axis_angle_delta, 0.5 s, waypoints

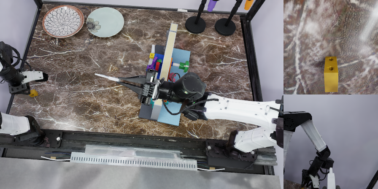R 113 37 377, 4 96 27, 85 -18 49, 8. L 194 477 64, -1 0 -100, -92 -39 1, 31. Camera -156 -26 926, 39 1 -92, 6 -100 2

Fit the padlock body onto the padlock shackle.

right position: 0.0 0.0 0.0; rotation: -0.65 -0.07 -0.76 0.5; gripper: 0.0
left position: 0.6 0.3 -1.4; rotation: 0.58 -0.81 0.07 0.7; gripper: 3.0
